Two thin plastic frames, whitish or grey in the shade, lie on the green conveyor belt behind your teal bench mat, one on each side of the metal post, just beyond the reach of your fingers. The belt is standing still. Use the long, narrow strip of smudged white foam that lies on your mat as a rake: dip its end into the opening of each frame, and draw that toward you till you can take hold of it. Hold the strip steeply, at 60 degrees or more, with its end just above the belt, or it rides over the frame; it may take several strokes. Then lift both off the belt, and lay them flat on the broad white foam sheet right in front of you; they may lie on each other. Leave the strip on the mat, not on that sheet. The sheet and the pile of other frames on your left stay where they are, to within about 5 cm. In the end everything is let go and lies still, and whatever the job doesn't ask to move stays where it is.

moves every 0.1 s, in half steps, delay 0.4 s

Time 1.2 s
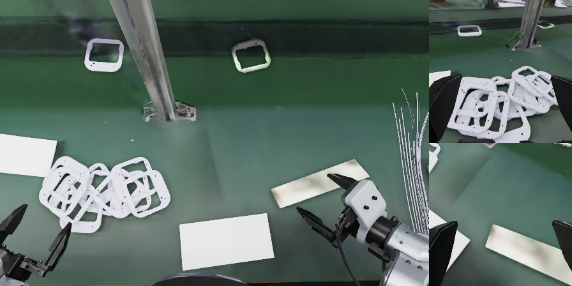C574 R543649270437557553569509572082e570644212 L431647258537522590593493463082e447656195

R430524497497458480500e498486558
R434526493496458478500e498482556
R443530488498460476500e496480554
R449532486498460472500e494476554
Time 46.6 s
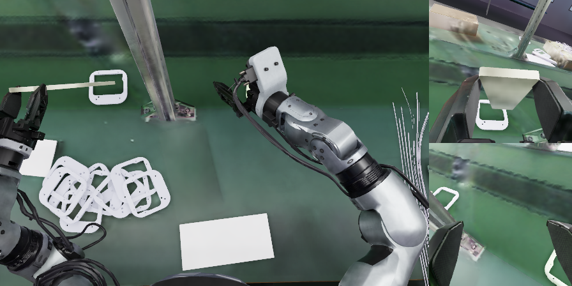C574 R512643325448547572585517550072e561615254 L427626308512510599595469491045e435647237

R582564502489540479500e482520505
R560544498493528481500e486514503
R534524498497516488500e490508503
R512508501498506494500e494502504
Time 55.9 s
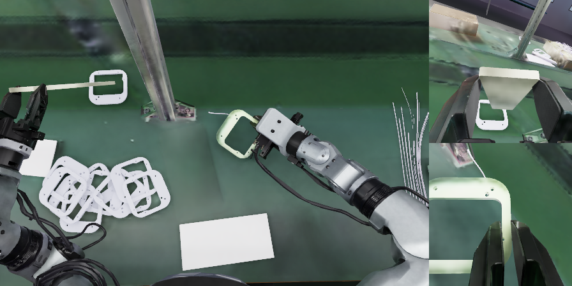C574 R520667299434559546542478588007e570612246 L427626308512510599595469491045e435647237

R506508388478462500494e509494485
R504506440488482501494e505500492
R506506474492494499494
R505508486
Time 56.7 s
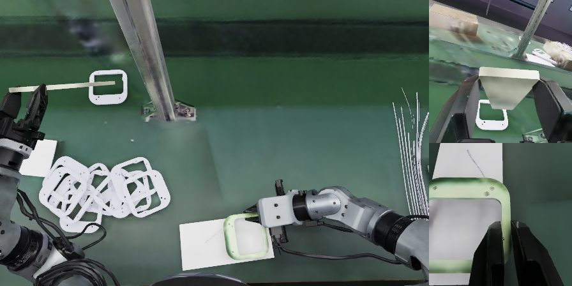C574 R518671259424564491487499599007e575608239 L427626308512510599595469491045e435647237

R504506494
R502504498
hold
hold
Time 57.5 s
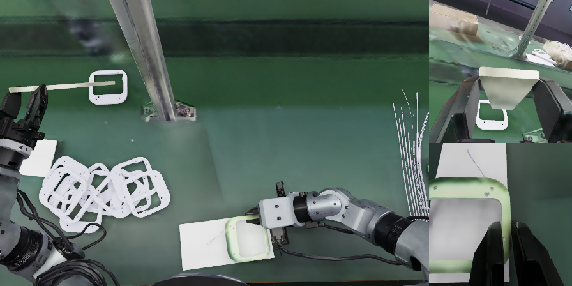C574 R519672258424564490487501599007e575608239 L427626308512510599595469491045e435647237

R500508498
R498506500
R500506500
R500506500
R500508500
R500508500
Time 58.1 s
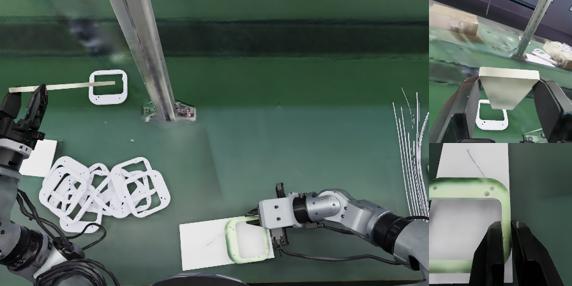C574 R519673257424564489488502599007e575609240 L427626308512510599595469491045e435647237

R500508500
R500506500
R500506500
R500508500
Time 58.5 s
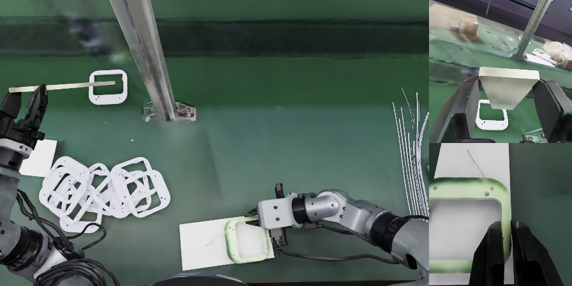C574 R519674257424564489487502599007e574610240 L427626308512510599595469491045e435647237

R500508500
R500508500
R500506500
R500506500
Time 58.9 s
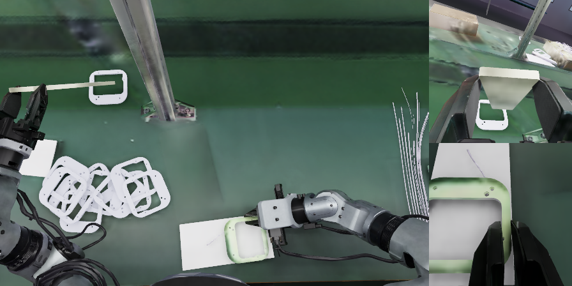C574 R519676257424564489487502599007e574611240 L427626308512510599595469491045e435647237

R500506500
R500508500
R500508500
R500506500
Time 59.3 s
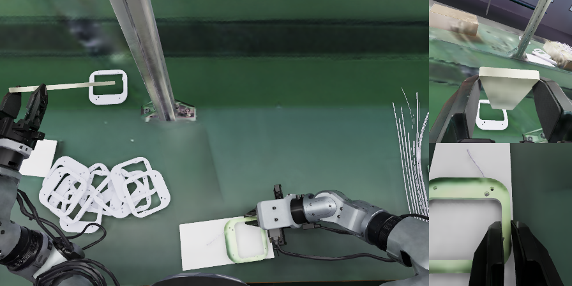C574 R518677257424564489487502599007e574612241 L427626308512510599595469491045e435647237

R500508500
R500500500
hold
hold
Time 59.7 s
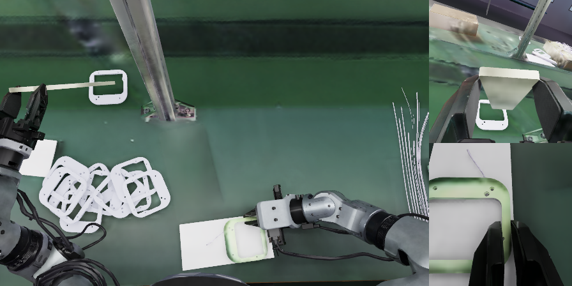C574 R518678257424564489487502599007e574613241 L427626308512510599595469491045e435647237

R502500500
hold
R502498500500500500520
R502498500500500500520
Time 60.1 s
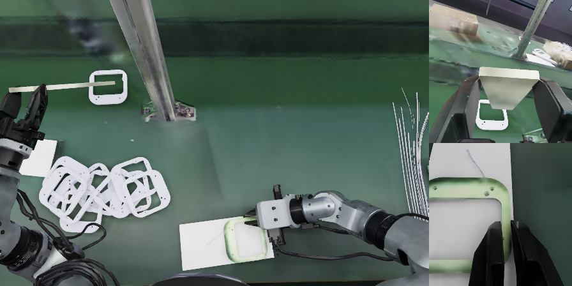C574 R518678257424564489487502599007e574613241 L427626308512510599595469491045e435647237

R502498502500500500514
R501498508
R500484504
R500472500
R518450497
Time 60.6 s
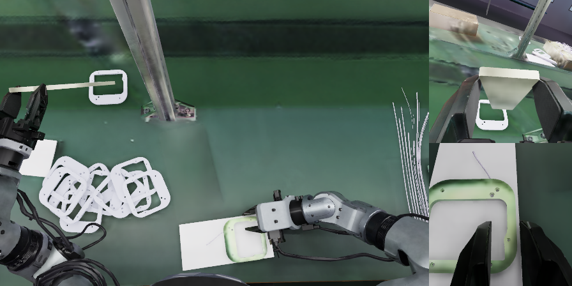C574 R518678257424564488487502599025e574612241 L427626308512510599595469491045e435647237

R538434495
R550424496
R549422491498498506500
R549422493498498506500
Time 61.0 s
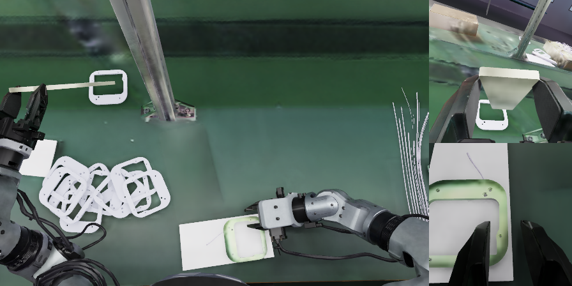C574 R520674258425565490488501599025e575609238 L427626308512510599595469491045e435647237

R550422496
R530448496
R512476499
R498494498
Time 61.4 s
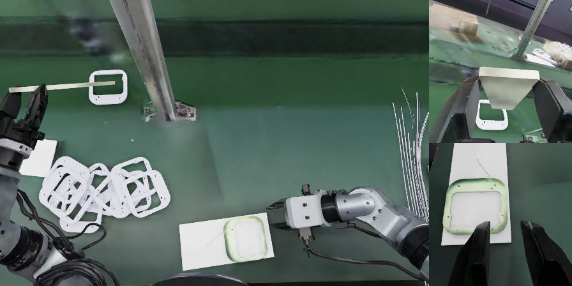C574 R530662258425565491489502599025e577602231 L427626308512510599595469491045e435647237

R498496502
hold
R498496502
hold
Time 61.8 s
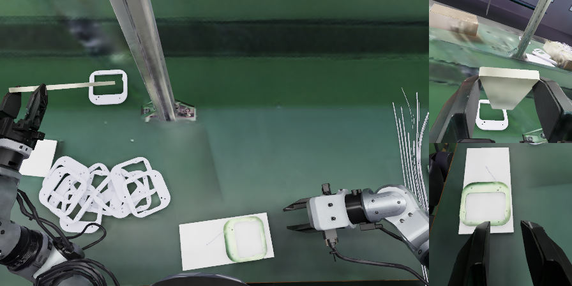C574 R535655257424564489488502599025e578599225 L427626308512510599595469491045e435647237

hold
hold
hold
L494500500502500502490e498500496
L480496499503494510490e491496491
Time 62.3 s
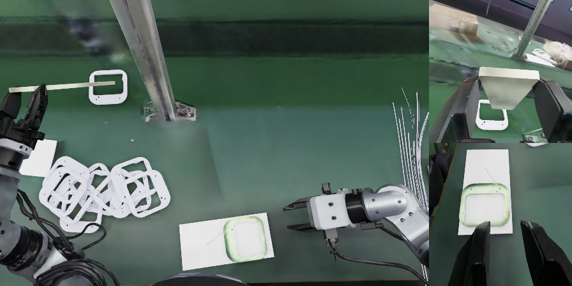C574 R534654257423563489488502599025e578599225 L427626308512510599595469491045e435647237

L454490497503488520490e481492485
L436482494504484532490e471484478
L422476491505482544490e466478470
L419468486504482558490e462472463
L425458483501486574490e460464463
L437456482496494588490e463458461
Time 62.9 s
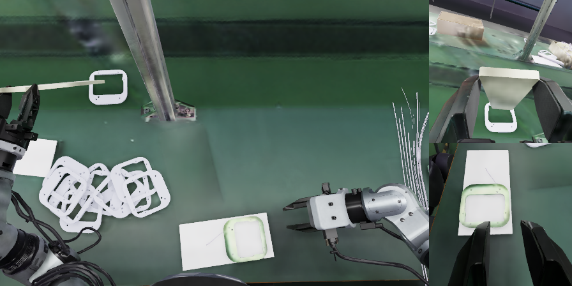C574 R534654257423563489488502599025e578599225 L422624308508509599597477494045e433646235

L453462483485502599490e465450461
L469474486475508606490e468444466
L483492487462514610490e472440470
L491512487448520611490e478438474
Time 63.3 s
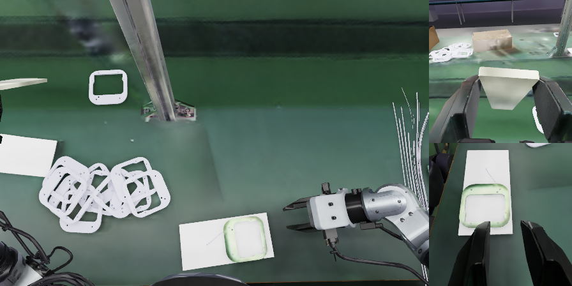C574 R534654257423563489487502599025e578599225 L408618305496509599598521502045e425639227

L489528483438520608490e483436481
L482542477431518601490e489440487
L474548470429516591490e495446492
L468542466434512580490e498452498
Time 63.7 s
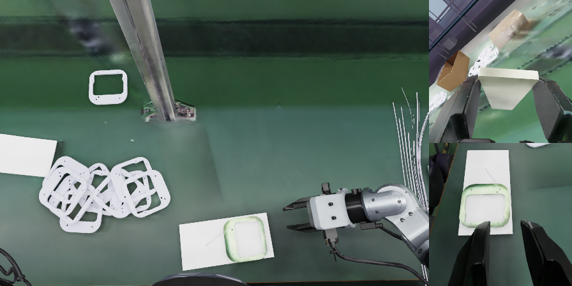C574 R534654257423563489487502599025e578599225 L405616302495524597570570486045e420630222

L464534465441506566490e500460500
L466522470454502549490e502470502
L473510478472500532490e502482502
L481502487487498515490e500492498
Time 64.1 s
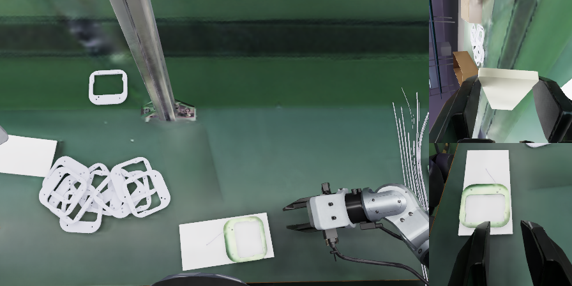C574 R534654257423563489487502599025e578599225 L403625298480560578510580441045e418619220

L488494495498498506490
L490490499
L490490499
L490490499
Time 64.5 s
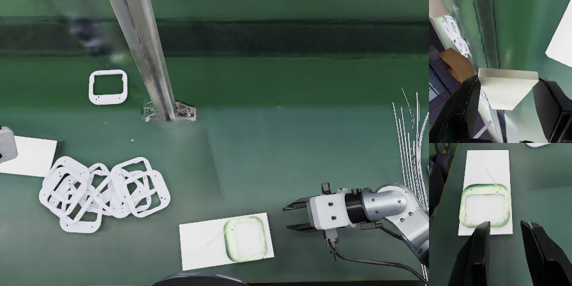C574 R534654257423563489487502599025e578599225 L400629294469569565492566425045e418615220

L492490499
L494492500
L496492500
L496496500
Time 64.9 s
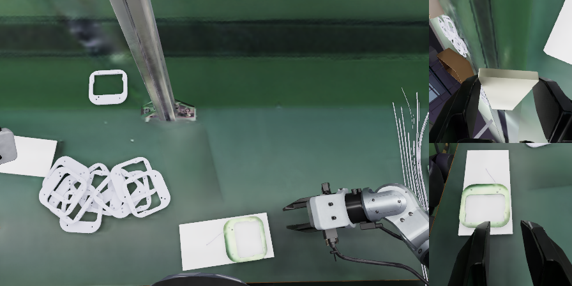C574 R534654257423563489487502599025e578599225 L399629293468570564491565424045e418614220

hold
hold
hold
hold
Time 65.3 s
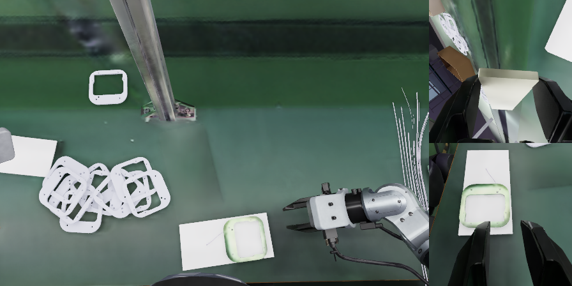C574 R534654257423563489487502599025e578599225 L399628293467569564491565425045e418614220

L493530489490500505490e500508498
L479602458459502513490e499524490
L466680411422508523490e497542480
L467724365396516529490e500550472
L475708346396520527490e502548468
L487642377421518518490e504534476
